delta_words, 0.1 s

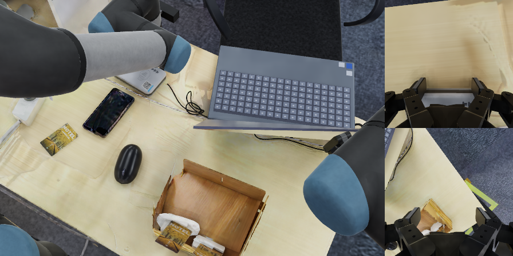R 255 680 238, 0 100 2, 39 2 -92, 85. L -114 966 725, 0 100 0, 83 0 -56, 70. Camera 984, 0 88 47, 100 0 0

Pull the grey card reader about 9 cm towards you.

R right 0 L up 2 near 3 tipaway 0 open 1
